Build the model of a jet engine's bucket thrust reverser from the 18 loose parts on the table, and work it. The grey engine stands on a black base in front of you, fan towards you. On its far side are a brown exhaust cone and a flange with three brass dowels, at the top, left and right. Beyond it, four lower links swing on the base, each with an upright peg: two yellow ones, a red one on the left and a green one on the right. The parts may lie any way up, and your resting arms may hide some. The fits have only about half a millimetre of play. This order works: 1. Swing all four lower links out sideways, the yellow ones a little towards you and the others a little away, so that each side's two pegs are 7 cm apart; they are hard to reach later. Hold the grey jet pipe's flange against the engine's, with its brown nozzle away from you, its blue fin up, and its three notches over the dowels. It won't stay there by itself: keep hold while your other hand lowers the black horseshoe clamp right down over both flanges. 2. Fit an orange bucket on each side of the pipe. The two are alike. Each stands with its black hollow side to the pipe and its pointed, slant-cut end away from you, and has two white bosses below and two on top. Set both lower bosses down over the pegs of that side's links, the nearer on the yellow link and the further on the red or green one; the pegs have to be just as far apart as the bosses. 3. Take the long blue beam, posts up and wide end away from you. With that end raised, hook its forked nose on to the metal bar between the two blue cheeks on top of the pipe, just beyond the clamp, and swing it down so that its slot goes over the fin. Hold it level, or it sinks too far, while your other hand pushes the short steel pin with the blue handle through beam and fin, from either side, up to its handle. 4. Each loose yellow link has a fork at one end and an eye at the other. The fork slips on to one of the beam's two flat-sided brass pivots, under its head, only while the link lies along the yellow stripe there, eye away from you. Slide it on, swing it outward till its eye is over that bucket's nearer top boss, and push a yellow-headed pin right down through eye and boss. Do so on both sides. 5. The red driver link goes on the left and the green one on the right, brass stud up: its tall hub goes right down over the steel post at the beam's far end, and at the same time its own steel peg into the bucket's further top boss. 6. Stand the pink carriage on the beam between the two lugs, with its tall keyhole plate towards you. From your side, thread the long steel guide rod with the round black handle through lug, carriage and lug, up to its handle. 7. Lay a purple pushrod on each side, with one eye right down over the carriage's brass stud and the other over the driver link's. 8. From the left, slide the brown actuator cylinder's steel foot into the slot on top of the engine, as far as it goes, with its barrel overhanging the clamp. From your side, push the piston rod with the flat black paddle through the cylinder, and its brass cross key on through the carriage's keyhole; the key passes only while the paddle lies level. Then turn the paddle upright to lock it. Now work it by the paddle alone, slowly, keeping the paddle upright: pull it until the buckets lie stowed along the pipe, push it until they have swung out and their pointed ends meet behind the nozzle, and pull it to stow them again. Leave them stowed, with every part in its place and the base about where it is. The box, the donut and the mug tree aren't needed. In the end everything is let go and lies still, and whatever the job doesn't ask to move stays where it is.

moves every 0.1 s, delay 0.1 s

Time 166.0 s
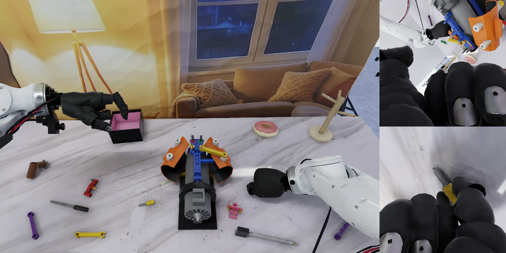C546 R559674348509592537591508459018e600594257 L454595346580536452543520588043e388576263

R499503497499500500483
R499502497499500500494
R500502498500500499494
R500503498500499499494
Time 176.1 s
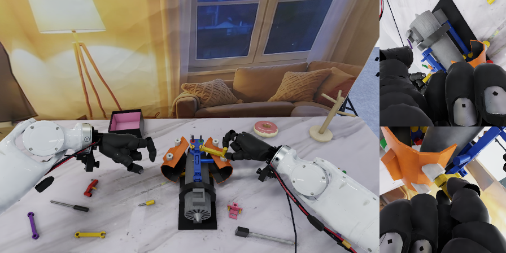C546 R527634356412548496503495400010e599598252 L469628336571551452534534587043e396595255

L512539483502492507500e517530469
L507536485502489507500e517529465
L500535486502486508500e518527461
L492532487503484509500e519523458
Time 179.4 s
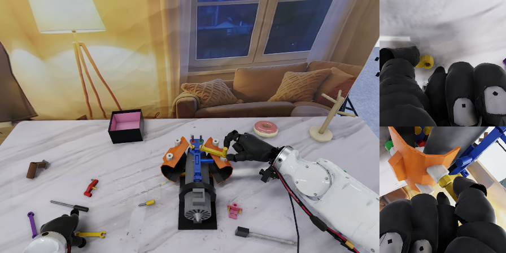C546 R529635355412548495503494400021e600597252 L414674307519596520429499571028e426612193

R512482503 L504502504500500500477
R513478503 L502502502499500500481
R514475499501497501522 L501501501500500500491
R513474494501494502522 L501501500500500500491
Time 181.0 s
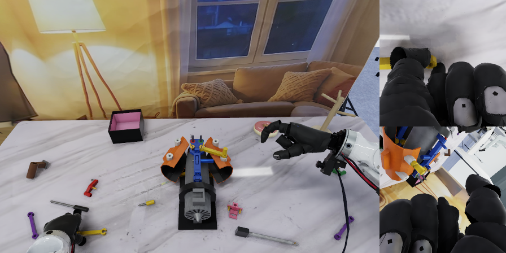C546 R553612339414541469531492405042e613582246 L415674309518596521429498571013e426613194

R506496496501500501500
R506497495500499501500
R506497495
R507497496500499501500
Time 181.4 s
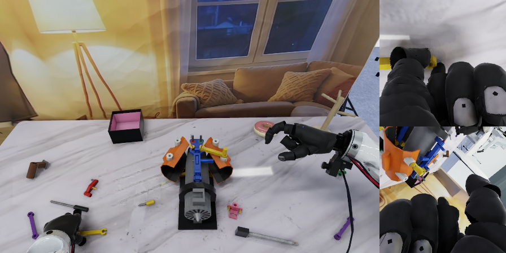C546 R555611337414540468532492406042e614583245 L415674309518596521429498571013e426613194

R506497495
R505498498
R502498499e499504498
Re498505498
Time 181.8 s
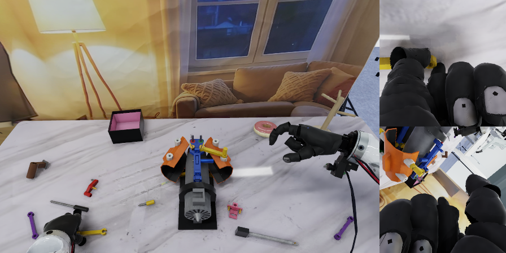C546 R557611336415540467533492406042e614582244 L415674309518596521429498571013e426613194

R500498500
hold
hold
hold
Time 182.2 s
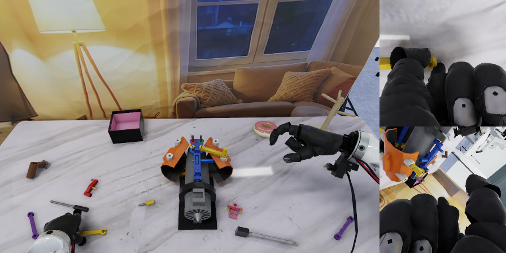C546 R557610336414539467533492406042e614583244 L415674309518596521429498571013e426613194

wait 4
L500487500
L500473500
L509460512501508500491
L517455523501515501491
L524455532502518501491
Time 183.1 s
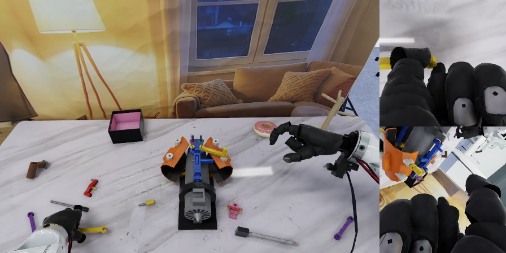C546 R557610336414539467533492406042e614583244 L419666310521596517435501576013e424613195

L528458536503518501491
L526466534503516501491
L523472530502513501491
L521477527501512501491
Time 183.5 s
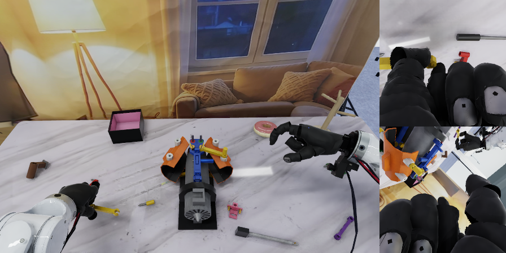C546 R557610336414539467533492406042e614583244 L431652323524596511456501590013e417615207

L512484518502507501491
L512485519502507501491
L518484522501510501491
L522480528502512500491
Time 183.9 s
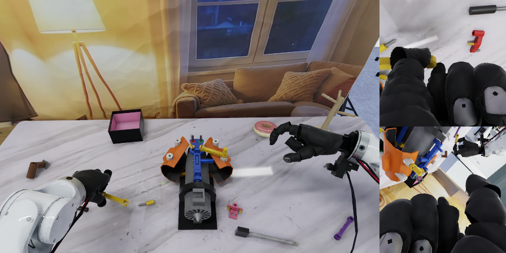C546 R557610336414539467533492406042e614583244 L437648329525596508466501594013e415616216

L512486519502507500491
L512487519502507501491
L518486523501510501491
L523483528501512500491
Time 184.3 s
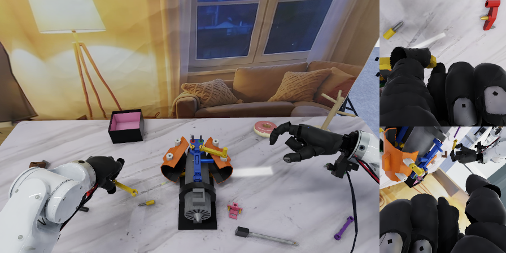C546 R557610336414539467533492406042e614583244 L446643337526596504482501598013e415616228

L513487519501507500491
L513488519502507500491
L520488523501510500491
L525485528501512500491
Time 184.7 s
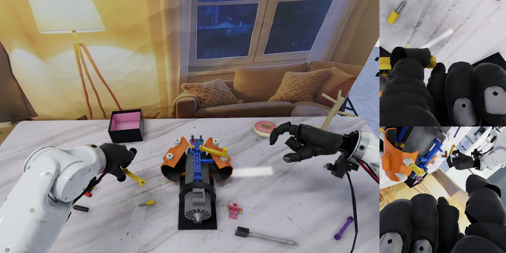C546 R557610336414539467533492406042e614583244 L452640344527596501493501600013e416615237

L515488519502507500491
L514489519502507500491
L520490523501510500491
L525486529501512500491
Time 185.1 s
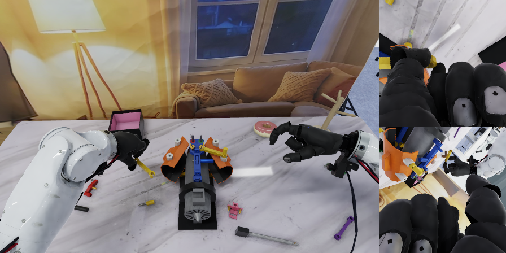C546 R557610336414539467533492406042e614583244 L462637353527596497508501600013e418613249

L515489519501507500491
L515489519501507500491
L521491523501510500491
L526488529502511499491
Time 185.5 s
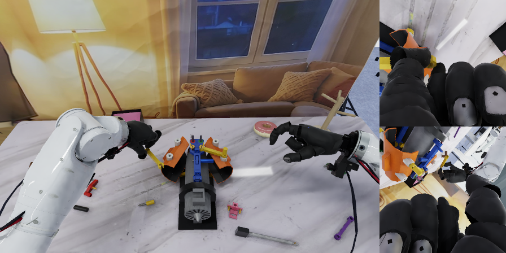C546 R557610336414539467533492406042e614583244 L468636359526596493520502598013e422610259

L515490519501506499491
L515491519501507500491
L521493523501510500491
L526491528501512500491
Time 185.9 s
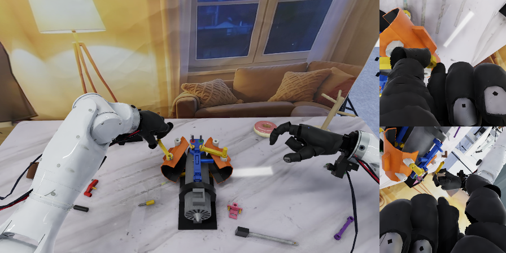C546 R557610336414539467533492406042e614583244 L476634367525596490532501595013e426604269

L515492519501507500491
L515492519501506500491
L519495523501508500491
L521493523501508500491
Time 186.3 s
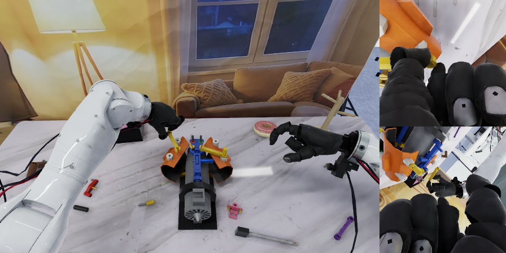C546 R557610336414539467533492406042e614583244 L485633375523596487544501590013e432596278

L517494520500503500491
L514496517
L513497514
L507496509
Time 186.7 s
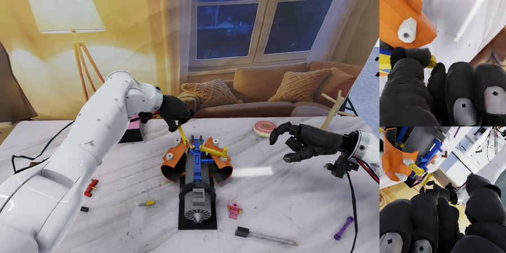C546 R557610336414539467533492406042e614583244 L492633382523596486548502587013e439587286

L503500505e499492504
L502504504e497494503
L499507504
L499505504
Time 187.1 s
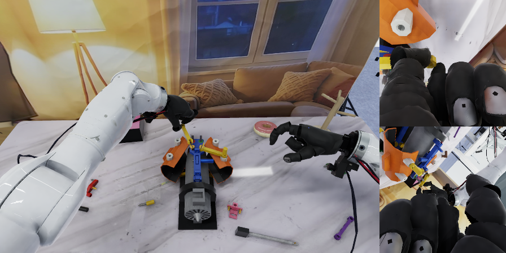C546 R557610336414539467533492406042e614583244 L494635383523596486548502587013e441584288

L501504502
L501504501
L501504501
L500503501
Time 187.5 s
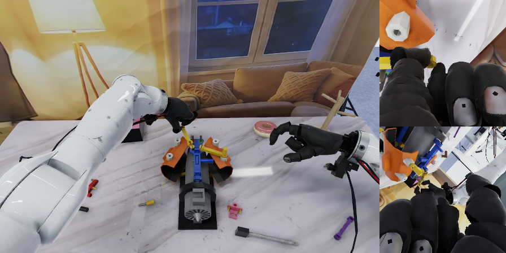C546 R557610336414539467533492406042e614583244 L494637384522596486548502588013e441583288

hold
L500498501
L501497501
L500497501
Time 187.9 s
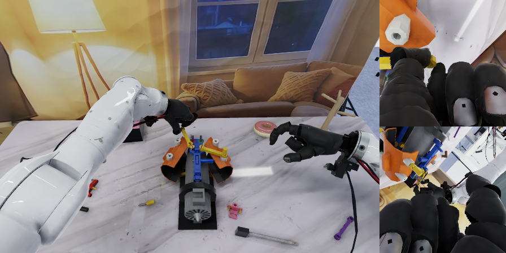C546 R557610336414539467533492406042e614583244 L494638383523596486548502588013e442583288

L499498501
hold
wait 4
L501502501500502498491
L502504501500503497491
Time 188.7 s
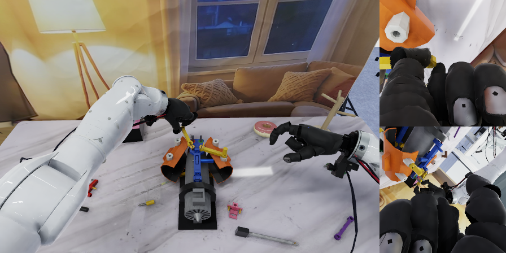C546 R557610336414539467533492406042e614583244 L494638384524596486549501587013e441583288

L502503500
L503500498
L503500498
hold
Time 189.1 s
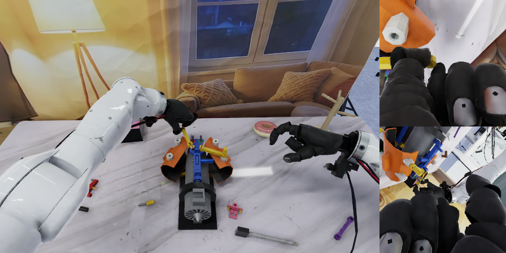C546 R557610336414539467533492406042e614583244 L494639384525596486550500586013e442582289

hold
hold
L501500499
L501500497
L501500496
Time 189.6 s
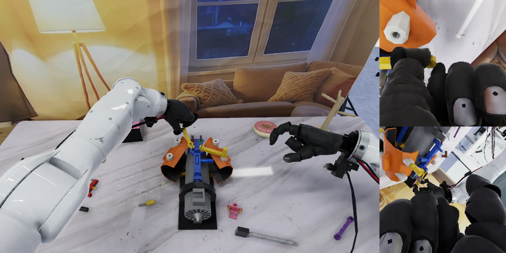C546 R557610336414539467533492406042e614583244 L495639383525596486551500586013e442583289

L501500496
L501500496
L501500496
L501500498
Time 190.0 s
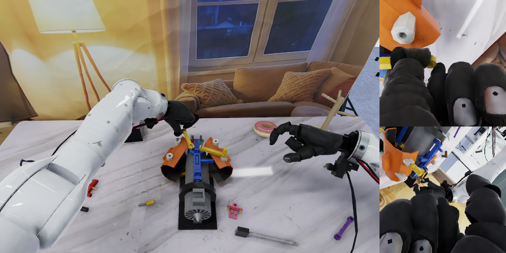C546 R557610336414539467533492406042e614583244 L495638381525596486551500586013e440585287

hold
hold
hold
L500500500500499499491
L499500500
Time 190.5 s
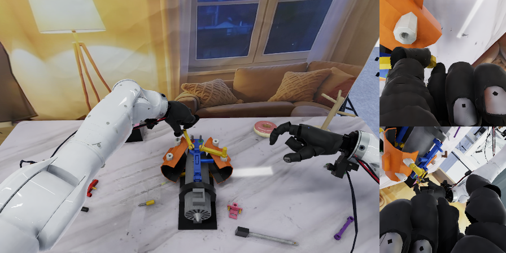C546 R557610336414539467533492406042e614583244 L495638381526596486550499587013e440586287

L499501498
L500500497
L501500497
L501501497
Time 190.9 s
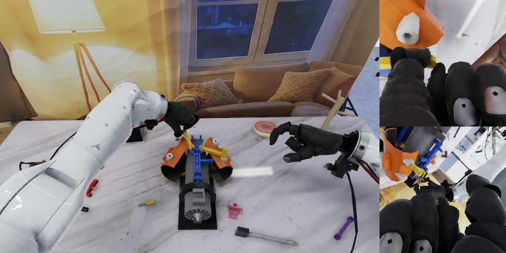C546 R557610336414539467533492406042e614583244 L495639381526596486550499587013e439587286

L501501497
L501501497
L500501498
Le494500500
